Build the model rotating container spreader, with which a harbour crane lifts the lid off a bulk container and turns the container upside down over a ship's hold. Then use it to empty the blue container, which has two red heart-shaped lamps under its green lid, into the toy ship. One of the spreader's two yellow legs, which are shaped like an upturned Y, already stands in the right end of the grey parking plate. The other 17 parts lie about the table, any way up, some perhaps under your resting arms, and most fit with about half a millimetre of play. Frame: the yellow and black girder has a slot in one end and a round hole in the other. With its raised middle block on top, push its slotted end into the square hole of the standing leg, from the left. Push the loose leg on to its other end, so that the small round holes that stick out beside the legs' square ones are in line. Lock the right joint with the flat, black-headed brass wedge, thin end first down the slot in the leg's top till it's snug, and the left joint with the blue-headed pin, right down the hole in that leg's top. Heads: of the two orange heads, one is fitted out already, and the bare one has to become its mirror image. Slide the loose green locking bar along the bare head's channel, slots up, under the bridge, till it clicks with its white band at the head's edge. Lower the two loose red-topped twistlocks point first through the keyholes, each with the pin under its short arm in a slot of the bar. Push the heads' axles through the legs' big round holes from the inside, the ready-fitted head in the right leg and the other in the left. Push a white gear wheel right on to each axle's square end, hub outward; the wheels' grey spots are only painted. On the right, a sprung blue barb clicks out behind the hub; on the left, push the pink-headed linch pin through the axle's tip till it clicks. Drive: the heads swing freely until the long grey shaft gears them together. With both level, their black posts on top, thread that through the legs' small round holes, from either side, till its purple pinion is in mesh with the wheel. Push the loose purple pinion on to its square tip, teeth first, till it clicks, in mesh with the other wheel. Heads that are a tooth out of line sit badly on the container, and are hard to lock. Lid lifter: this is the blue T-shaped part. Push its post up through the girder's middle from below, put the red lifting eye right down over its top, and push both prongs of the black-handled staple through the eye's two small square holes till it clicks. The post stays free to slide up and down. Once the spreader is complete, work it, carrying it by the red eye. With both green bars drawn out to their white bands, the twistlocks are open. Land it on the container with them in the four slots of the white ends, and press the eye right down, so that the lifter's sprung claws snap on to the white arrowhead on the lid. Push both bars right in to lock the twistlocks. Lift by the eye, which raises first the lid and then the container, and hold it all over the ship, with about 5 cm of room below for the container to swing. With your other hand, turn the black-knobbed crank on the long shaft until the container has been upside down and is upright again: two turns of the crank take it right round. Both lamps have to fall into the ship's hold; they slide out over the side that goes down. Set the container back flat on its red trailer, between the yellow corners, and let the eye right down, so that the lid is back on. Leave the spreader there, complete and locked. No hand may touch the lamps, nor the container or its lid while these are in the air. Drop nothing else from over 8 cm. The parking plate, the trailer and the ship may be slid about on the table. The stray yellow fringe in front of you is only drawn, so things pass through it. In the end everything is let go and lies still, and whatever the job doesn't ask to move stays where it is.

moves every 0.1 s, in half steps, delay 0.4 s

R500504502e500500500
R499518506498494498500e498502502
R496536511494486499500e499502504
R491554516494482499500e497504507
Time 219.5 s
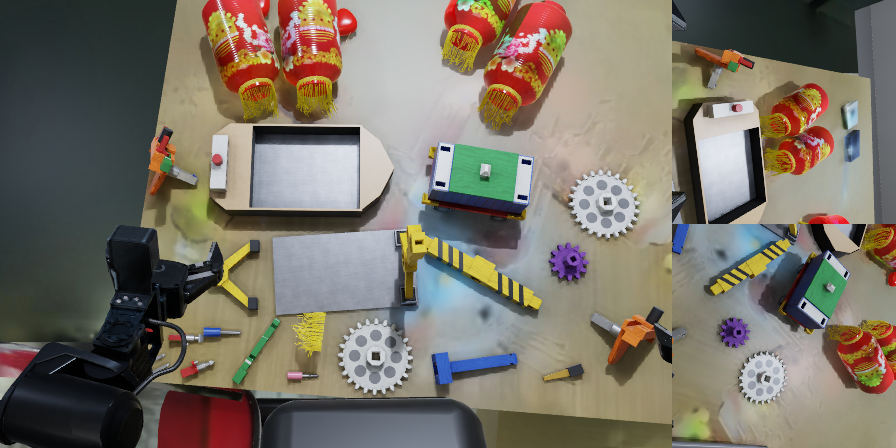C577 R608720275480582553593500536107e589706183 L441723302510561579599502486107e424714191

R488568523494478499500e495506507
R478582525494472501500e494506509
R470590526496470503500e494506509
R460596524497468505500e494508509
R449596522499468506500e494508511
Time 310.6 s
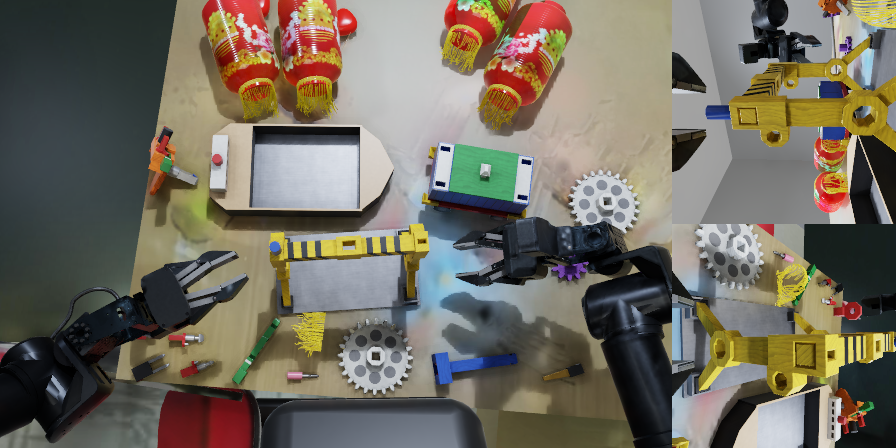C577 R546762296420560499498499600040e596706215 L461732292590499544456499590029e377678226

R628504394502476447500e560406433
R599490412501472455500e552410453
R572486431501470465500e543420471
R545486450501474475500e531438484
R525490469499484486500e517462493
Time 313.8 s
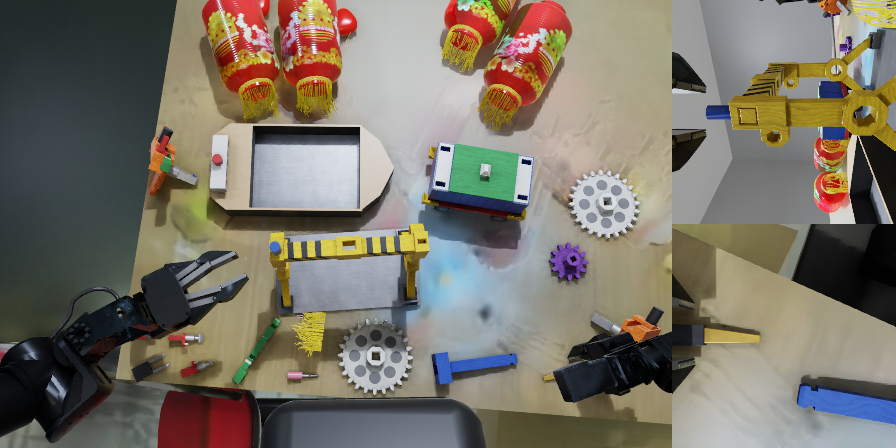C577 R597787258482598495469500595030e618683192 L461732292590499544456499590029e377678226

R498500500500500500485
R498490500
R498480500
R500474500
R500472500
R500470498
R500478498
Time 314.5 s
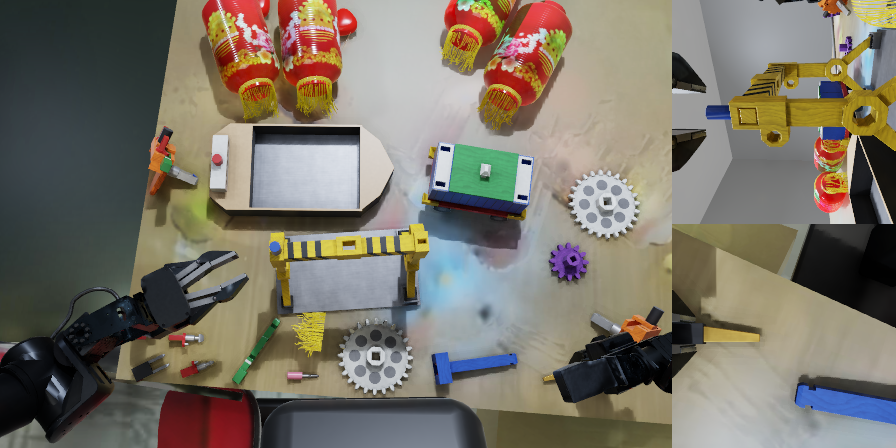C577 R596787258482598495469499595016e618683192 L461732292590499544456499590029e377678226

R502478498
R502474498
R502470498
R500478498
R500490498
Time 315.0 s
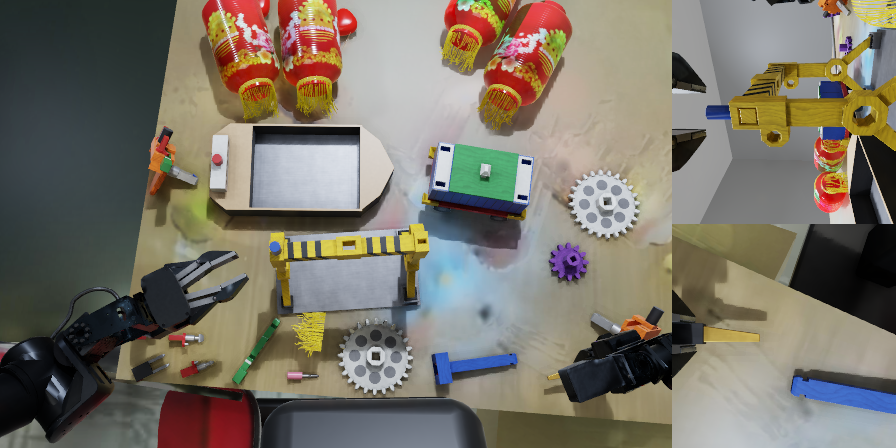C577 R596780258482598495469499595016e619680190 L461732292590499544456499590029e377678226

hold
hold
hold
hold
R493490503504498497490
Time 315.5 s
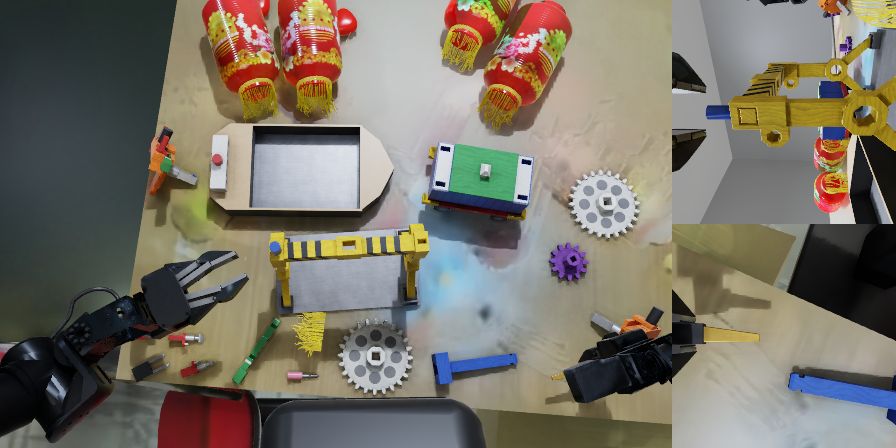C577 R596775258482598495469499595016e620677188 L461732292590499544456499590029e377678226

R485482509507494495490
R482480510509492496490
R483480507509492496490
R483480509509494494490
R480480510509494494490
R480480510509492494490
R479480508509492494490
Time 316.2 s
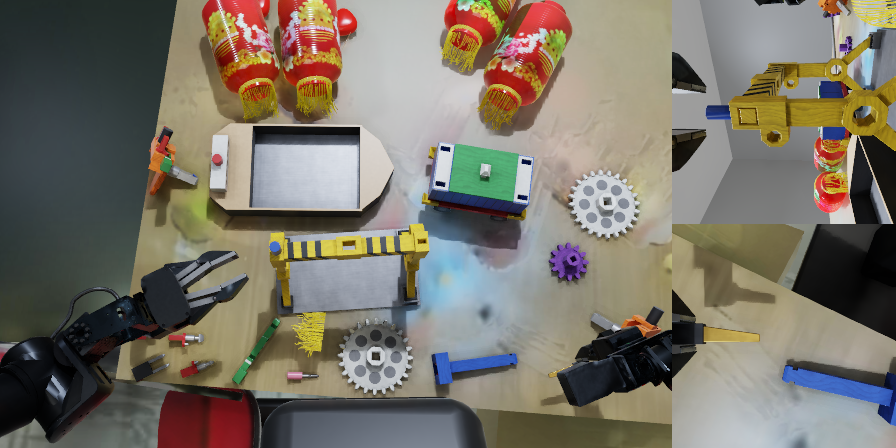C577 R594772259485599498466496594016e620676187 L461732292590499544456499590029e377678226

R485484507507494495490
R483484507507494497490
R483482509509494494490
R480480510509494494490
R477480508509492494490
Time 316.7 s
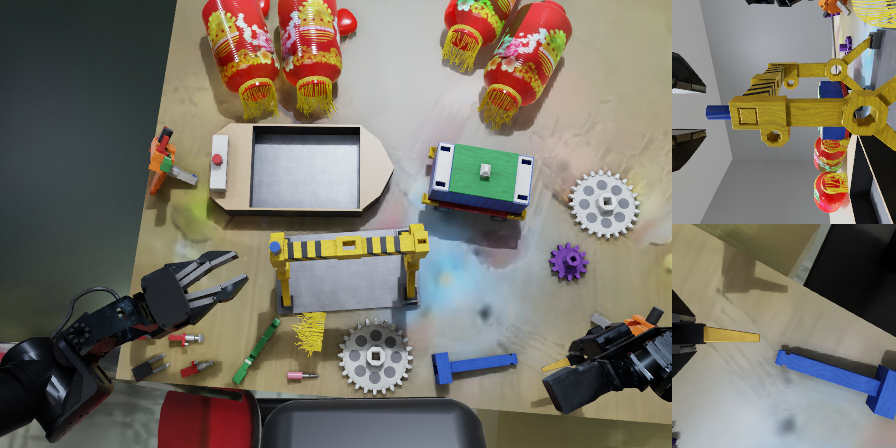C577 R590766262491599506459490591016e620675185 L461732292590499544456499590029e377678226

R477480508509492494490
R483486505507494497490
R483486505507494497490
R481484508509494494490
R477482508509492494490
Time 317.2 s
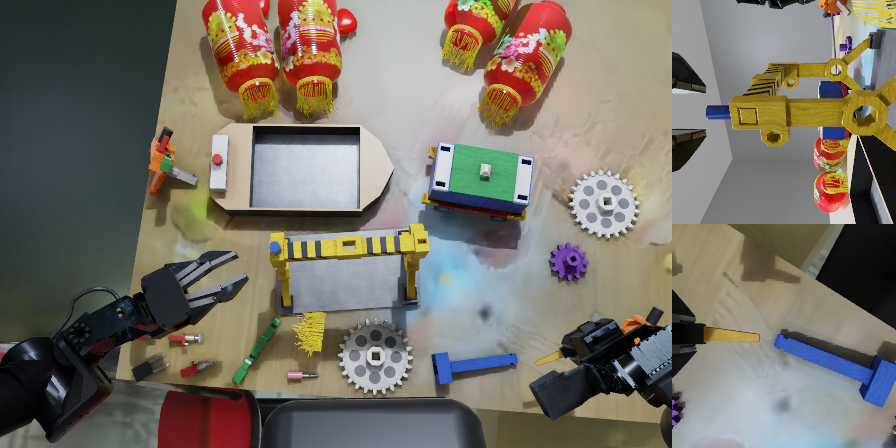C577 R586761265496599514453486587016e619675184 L461732292590499544456499590029e377678226

R477482508509492496490
R480480510509492494490
R485488507506494497490
R481488508507494497490
R482482514509492494490
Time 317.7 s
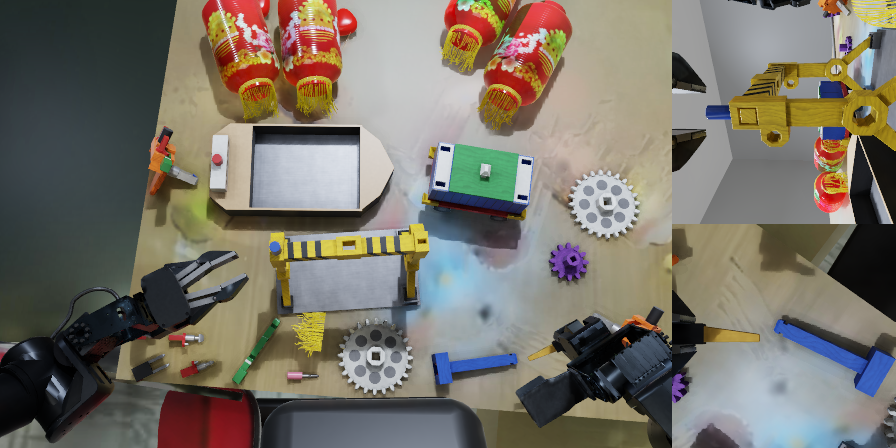C577 R582757267500598521447482583016e619675183 L461732292590499544456499590029e377678226

R476480511509492494490
R478480514511492494490
R476480513511492496490
R483486509507494497490
R483488507506494497490
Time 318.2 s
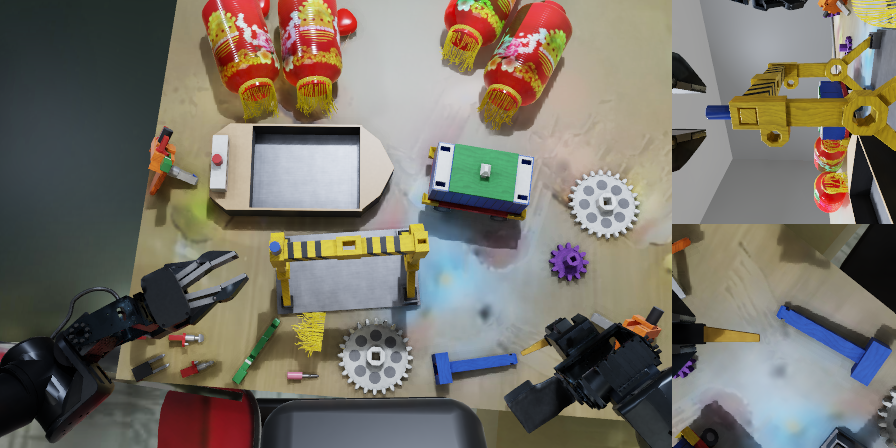C577 R578753270503596529441479578016e619676184 L461732292590499544456499590029e377678226

R482484512509494494490
R478480514511492494490
R476480513511492494490
R478480514511492494490
R483488507506494499490
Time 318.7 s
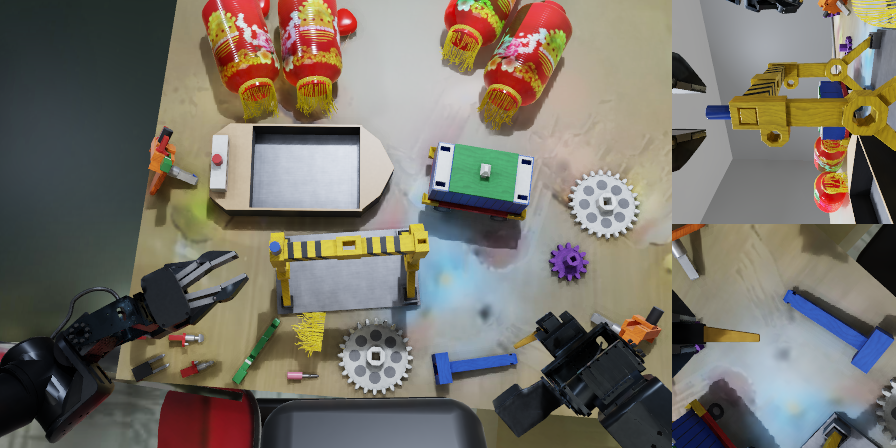C577 R574749272506593536435476572016e619677184 L461732292590499544456499590029e377678226

R483488509506494497490
R482484512509492494490
R476480515511492494490
R476482513511492494490
R474482513511492496490
